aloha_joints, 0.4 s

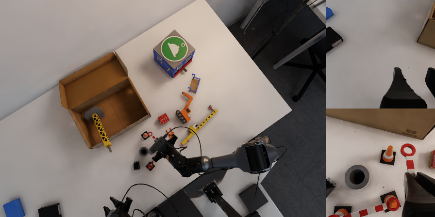R joints 68 111 -78 -50 44 85, 290 81 96, 62 14 -77, 24 -97 1, 8. L joints 18 29 -28 3 39 -4, 189 373 208, 72 32 -62, 40 -92 -2, 35. Camera 270 65 1088, 13 -9 -99, -56 -83 0
[0.309, 0.512, -0.480, 0.059, 0.680, -0.071, 0.35, 1.191, 1.940, -1.358, -0.867, 0.760, 1.491, 0.08]

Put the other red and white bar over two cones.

[0.309, 0.512, -0.480, 0.059, 0.680, -0.071, 0.36, 1.197, 1.947, -1.364, -0.861, 0.754, 1.485, 0.00]
